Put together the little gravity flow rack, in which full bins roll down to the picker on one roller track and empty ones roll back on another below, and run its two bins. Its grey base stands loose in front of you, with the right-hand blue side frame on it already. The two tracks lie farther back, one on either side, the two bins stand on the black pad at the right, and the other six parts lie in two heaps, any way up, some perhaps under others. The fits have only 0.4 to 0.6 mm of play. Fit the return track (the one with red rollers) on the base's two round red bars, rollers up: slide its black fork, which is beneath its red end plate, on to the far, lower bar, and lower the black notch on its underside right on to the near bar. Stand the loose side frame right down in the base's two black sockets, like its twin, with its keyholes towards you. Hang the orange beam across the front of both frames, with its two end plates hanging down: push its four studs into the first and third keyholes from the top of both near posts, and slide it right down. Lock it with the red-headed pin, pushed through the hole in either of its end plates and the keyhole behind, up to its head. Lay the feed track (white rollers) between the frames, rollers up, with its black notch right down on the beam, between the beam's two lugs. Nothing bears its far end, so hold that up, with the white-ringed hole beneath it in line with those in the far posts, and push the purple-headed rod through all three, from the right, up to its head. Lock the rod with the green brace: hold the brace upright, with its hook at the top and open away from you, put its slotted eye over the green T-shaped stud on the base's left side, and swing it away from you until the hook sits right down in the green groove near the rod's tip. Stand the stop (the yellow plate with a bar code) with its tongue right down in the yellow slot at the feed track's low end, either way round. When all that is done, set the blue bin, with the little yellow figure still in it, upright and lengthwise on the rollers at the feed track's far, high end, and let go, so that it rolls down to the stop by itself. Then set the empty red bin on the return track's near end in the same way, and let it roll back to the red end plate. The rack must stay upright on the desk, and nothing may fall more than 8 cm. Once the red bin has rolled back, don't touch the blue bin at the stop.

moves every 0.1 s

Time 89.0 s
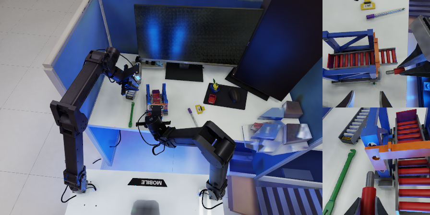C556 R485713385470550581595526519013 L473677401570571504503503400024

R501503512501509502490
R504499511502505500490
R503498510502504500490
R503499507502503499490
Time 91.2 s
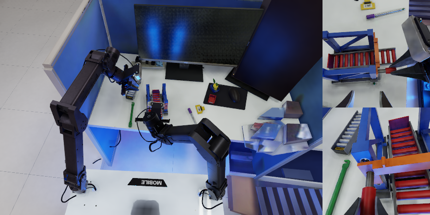C556 R486712391475548584595527513013 L473677401570571504503503400024

R498500506
R498500506
R498499507
R498499507
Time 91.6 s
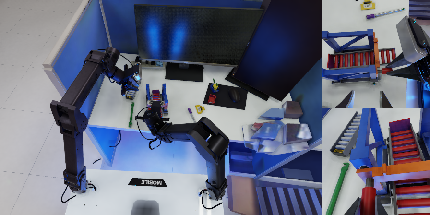C556 R486713393475548584595527513013 L473677401570571504503503400024

R498499507
R498499507
R498499507
R499499504
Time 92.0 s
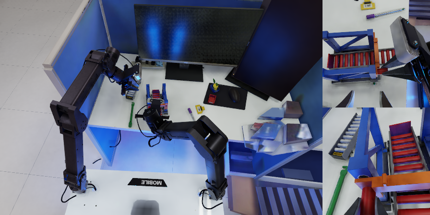C556 R485713395475548584595527513013 L473677401570571504503503400024

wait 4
R500500500
hold
hold
hold
R500500500500500500515
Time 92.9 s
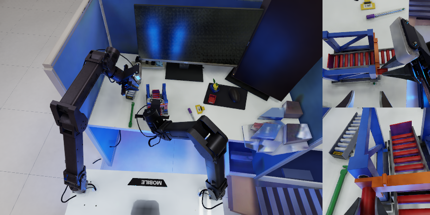C556 R485713395475549584595527513013 L473677401570571504503503400024

R500500500500500500515
R500500500500500500512
R498500499
R498500498
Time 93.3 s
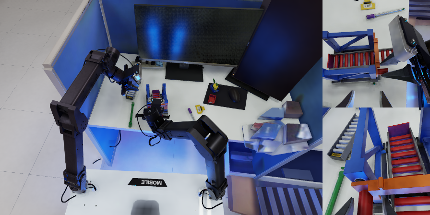C556 R486713396475549584595527513027 L473677401570571504503503400024

R499500498
R499500499
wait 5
R504494488
R508487475
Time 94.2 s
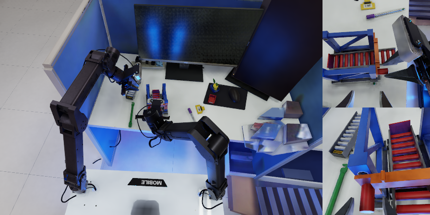C556 R486711393474549583596526514027 L473677401570571504503503400024

R526488477493498496500
R544494486485496492500
R556505498478494488500
R557513502474491486500
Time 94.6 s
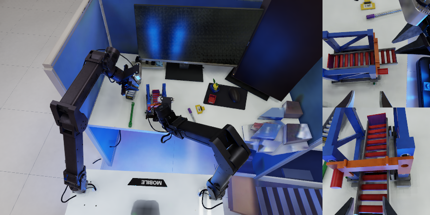C556 R502708389476566571597521514027 L473677401570571504503503400024

R555517507473489485500
R553516509473488485500
R550519512472488485500
R550522513472488485500
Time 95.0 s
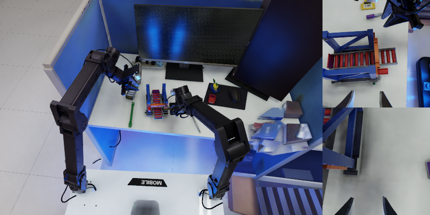C556 R523713396482589542598510520027 L473677401570571504503503400024

R547523516472488486500
R544522518473489487500
R535521517477491489500
R527518514480492491500
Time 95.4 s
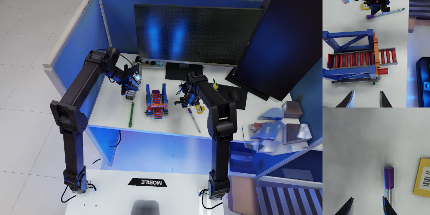C556 R538720406493599513596503528027 L473677401570571504503503400024

R517513509486494494500
R511509503490496496500
R506504498494499498500
R504502496497500499500
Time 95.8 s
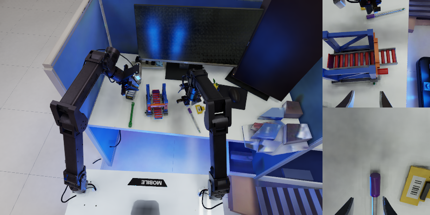C556 R542723408497600503595502533027 L473677401570571504503503400024

R502501496
R502501497
R502501497
R502501497
R502501497
R501500498
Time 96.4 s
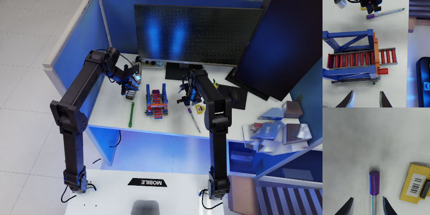C556 R542723408497600501595502532027 L473677401570571504503503400024

hold
hold
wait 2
R502512501
R503524501499501500500
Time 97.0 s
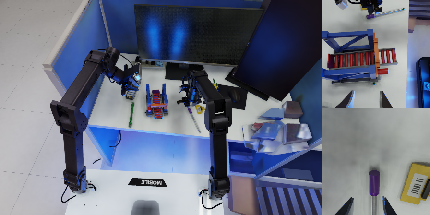C556 R542726407497600501595503532027 L473677401570571504503503400024

R502526502
R500523502
R499515503
R499511503
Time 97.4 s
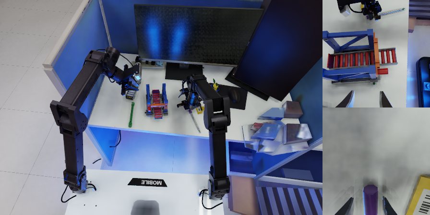C556 R543733407497600500595503532027 L473677401570571504503503400024

R499507502
R499505501
R499503501500500500473
R499503500500500500473
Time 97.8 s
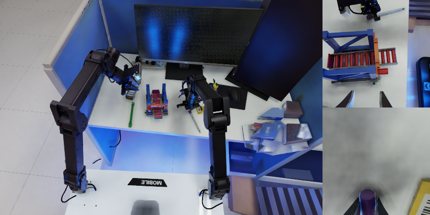C556 R543734408497600500595503532013 L473677401570571504503503400024

R499502500500500500487
R500502500500500500488
R500502500500500500488
R500502501500500500488
R500491500
R500479500
R500470499
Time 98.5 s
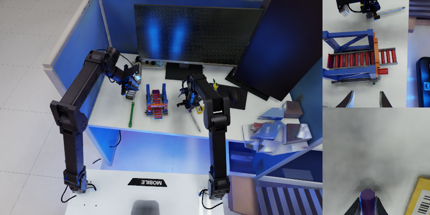C556 R543731408497600500595503532013 L473677401570571504503503400024

R500465499
R501475498
R501487498
R501495498
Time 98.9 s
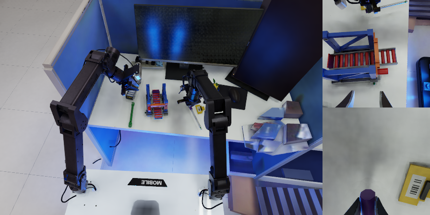C556 R543724408497600500595503532013 L473677401570571504503503400024

R501495499
R501495500
R501495500
R500495500
R500497500
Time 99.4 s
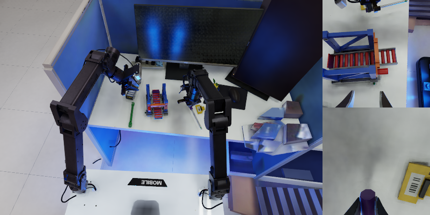C556 R543724408497600500595503532013 L473677401570571504503503400024

R500497500
hold
hold
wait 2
R501495508502515505490 L494515507501488497509
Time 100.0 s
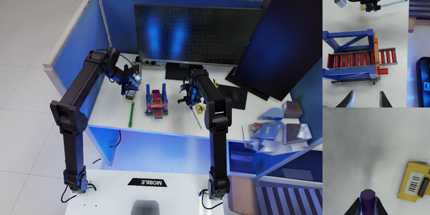C556 R543723408497600500595503532013 L473677401570571504503503400024

R502490517505530509490 L489529515503477494509
R503488522506539512490 L485531525507470493513
R502487524506541513490 L485527529509469493509
R501486524507541514490 L484527529509469493514
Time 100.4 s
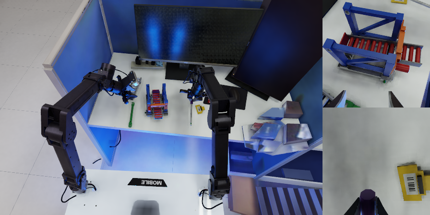C556 R545718416486598512598516485013 L468694405569565531538503407042

R502486524507541514490 L483528529508468493510
R502486525507541513490 L483528529508468492514
R503487525506541513490 L483527528509468492509
R503487524507542514490 L482526527509467492513
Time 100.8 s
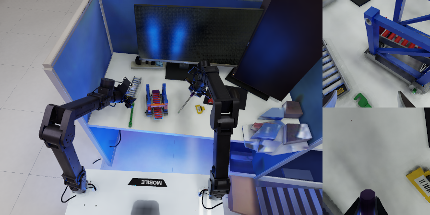C556 R546714423482595527579530447013 L463707412559559556567504426057

R504487524507542514490 L482528527508467492509
R504487525507541513490 L482527525507469493506
R505487525507539512490 L482525523508470493500
R505489521506534510490 L484519520507474494500
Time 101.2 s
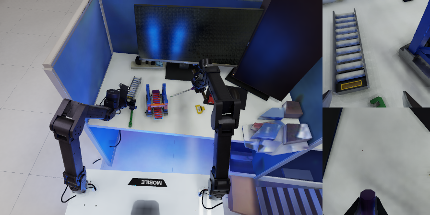C556 R549709432487589544533546417013 L458723420535551579591501459067

R504489519506529509490 L486514517506478494500
R502492514505520506490 L490506513506485496500
R501494510503513504490 L492502508505490497500
R501497507502507501490 L495498505503494499500
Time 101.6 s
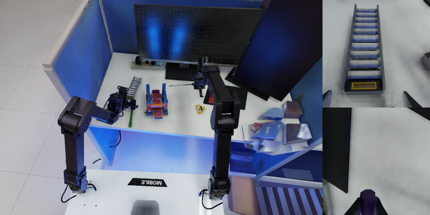C556 R550706436491586551509551415013 L456728423524547585596498473067

R501500504501503500490 L497496504502496500500
R500504502 L498497503502497500500
R500504502 L497497503502498500500
R500504502 L497497503502498500500
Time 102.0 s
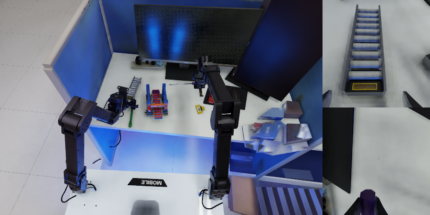C556 R550705436492586551509552415013 L456728423524546585597498474067

R500504502 L498496503
R500503502 L498497502
R500501502 L498498501
hold
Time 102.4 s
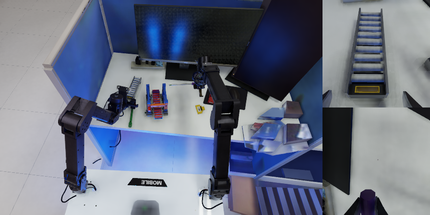C556 R550706437493586551508551415013 L455727424522545586597498476067

hold
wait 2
L503505510
L505511521500499500500
L505512521
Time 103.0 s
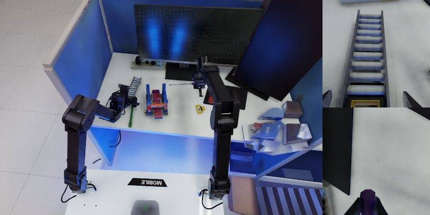C556 R550706437493586551508552415013 L457729429522544587597498476067

L503510517
L502507511
L501506508
L500504504
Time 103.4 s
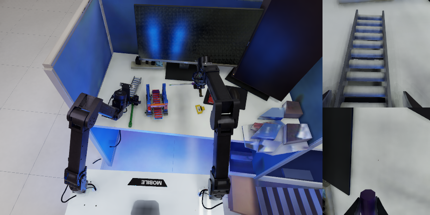C556 R550706437493586551508552415013 L458731433522544587597498477067

L500503502
L500502501499500500467
L500502500499500500467
L500501500499500500480
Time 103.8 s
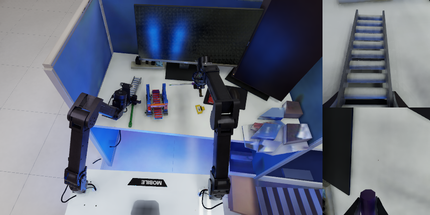C556 R550706437493586551508552415013 L458731433521544587597498477047

L500501500499500500487
L500501500499500500487
L500502500499500500487
L500490499
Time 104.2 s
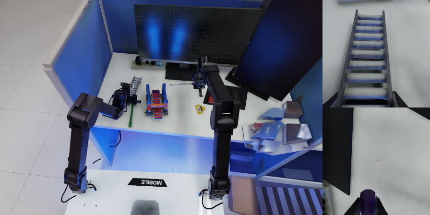C556 R550706437493586551508552415013 L458731434521545587597498477047

L499479499
L500470500
L501464502
L501473503503501499490
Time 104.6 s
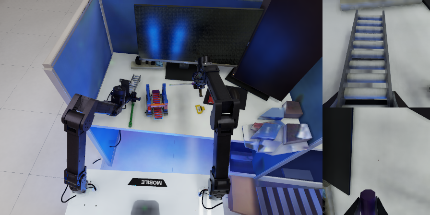C556 R550706437493586551508552415013 L458723433521547586597498477047

L501485503
L501493502
L501493502
L502492502
L502492502
L501493502
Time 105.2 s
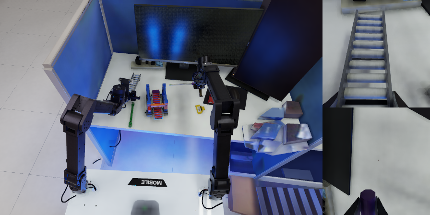C556 R550706437493586551508552415013 L457722433521547586597498477047

L501494502
L501496501
L500498501
hold
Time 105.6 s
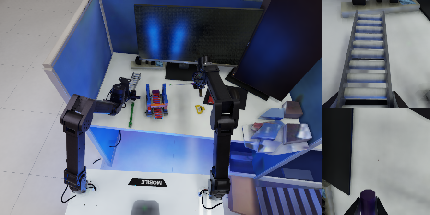C556 R550706437493586551508552415013 L458721433522545586597498477047

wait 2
R497500500 L498476491501496500490
R493500499 L495453481501493500490
R492500499 L506443473502490500490
R493500499 L517453468501489500490
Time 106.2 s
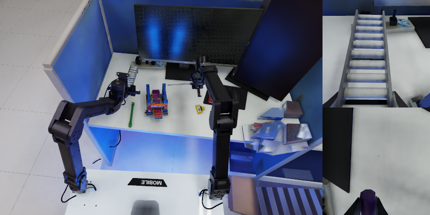C556 R548706437492586551509552415013 L459701427516540590599498484047

R496500499 L531471463498488500490
L536478463498486500490
L543485465499486501490
L546490468501486501490
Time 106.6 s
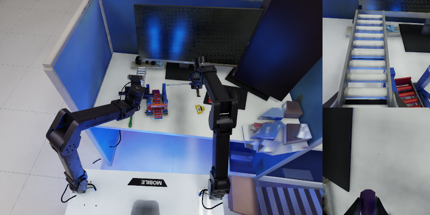C556 R547706437493586551509552415013 L477690413505539592600497496047

L548502472500487501490
L549513474499488501490
L539521480499490502490
L530524486500491502490
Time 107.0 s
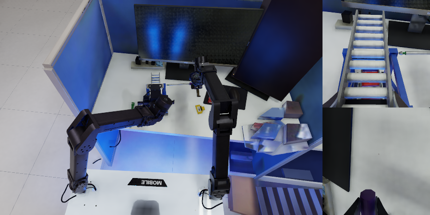C556 R547706437493586551509552415013 L497694403497539592600496505047

L511524494500493502490
L498522498500495502490
L493518500501496502490
L494517500501496503490
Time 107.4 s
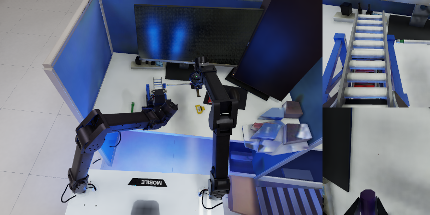C556 R547706436493586551509552415013 L500700402494539592600496508047

L495513500501497503490
L495509500500497502490
L495506500500497502490
L495505499500498503490
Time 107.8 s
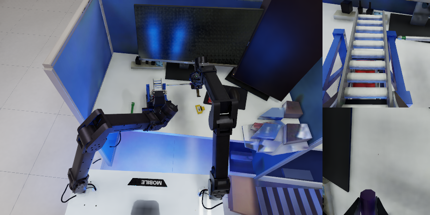C556 R547706436493586551509552415013 L500702402494539592600496509047

L495505499500498503490
L495504499500498503490
L495504499500498503490
L495504499500498503490
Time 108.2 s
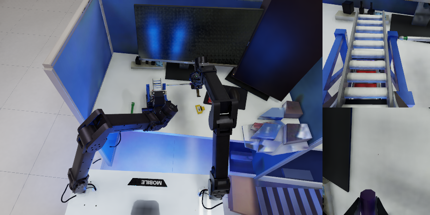C556 R547706436493586551509552415013 L499703402492538592599497510047

L497504499
L498502500
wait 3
L500500500
L499500499
L499502499
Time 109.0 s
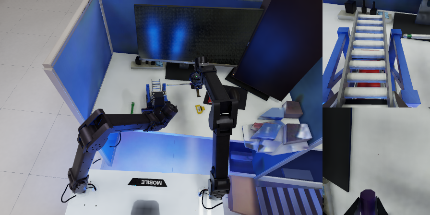C556 R547706436493586551509552415013 L498703402491538592599499511047

L499502500
L500502500
L501504500
L501505500
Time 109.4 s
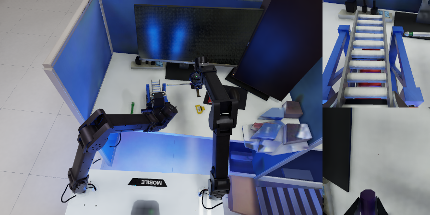C556 R547706436493586551509552415013 L498705402490538592599499511047

L501506500
L501504500
L501502500
hold
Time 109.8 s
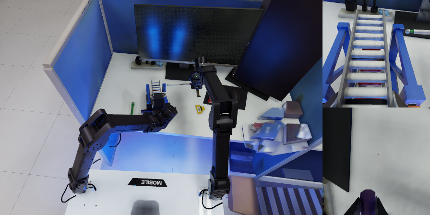C556 R547706436493586551509552415013 L498706402490538592599499511047

hold
R499499500
R499499500501500499490
hold
R500499500
hold
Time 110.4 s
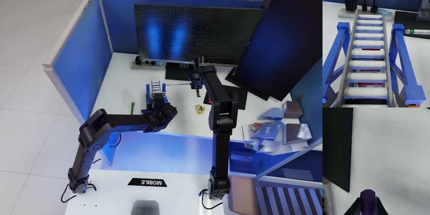C556 R547706436493585552509552415013 L498706402490538592599499511047

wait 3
R497499499
R494500499
R492500499
R492500499
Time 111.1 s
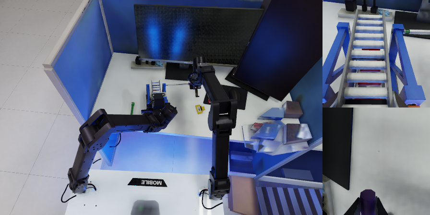C556 R545706436494585552509552415013 L498706402490538592599499511047

R495500499
R494500499
R492500499
R493500499
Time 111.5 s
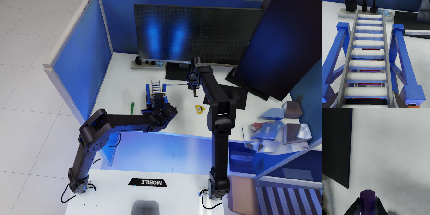C556 R543706436494585552509552415013 L498706402490538592599499511047

R493500499
R493500499
R493500499
R493500499
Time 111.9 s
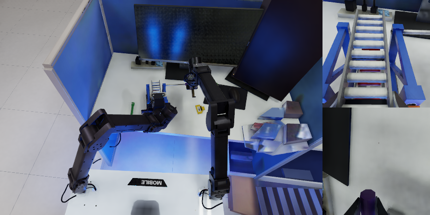C556 R541706436494585552509552415013 L498706402490538592599499511047

R492500500
R493500500
R492500499
R491501499
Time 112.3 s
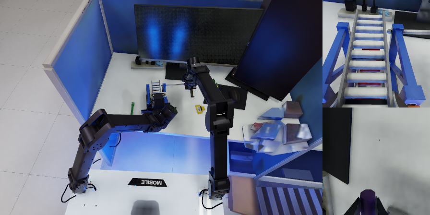C556 R539706435495585552509552415013 L498706402490538592599499511047

R491501500
R491501499
R490502499
R490502500
